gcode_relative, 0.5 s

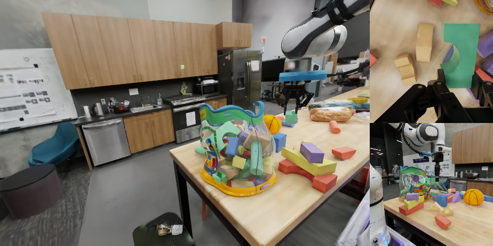R 344 -170 199, 0 4 -100, 89 45 1, 35. Camera 55 550 400, 82 -49 -30, -54 -83 -10

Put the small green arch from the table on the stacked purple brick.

G91 G1 X-41.0 Y40.4 Z0.0 A0.1 B-0.2 C7.4 S0.0
